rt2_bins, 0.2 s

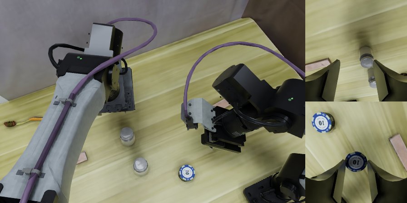R 166 -139 89, 19 42 -89, 88 -47 -4, 39. L 334 66 119, 32 -9 -94, -31 -95 -1, 60. Camera 56 80 702, 40 -18 -90, -41 -91 0

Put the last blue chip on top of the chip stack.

0 121 138 128 129 128 127 179 128 129 127 128 128 128 79
